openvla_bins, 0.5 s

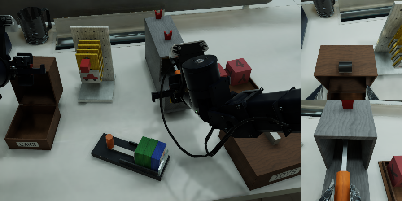R 69 -49 708, -22 -34 91, 97 -18 16, 15. L -276 -69 636, 3 -20 98, 100 2 -3, 45. Camera 602, 0 -68 -73

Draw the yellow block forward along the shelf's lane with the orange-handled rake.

142 172 88 128 128 128 0 128 128 128 128 128 128 130
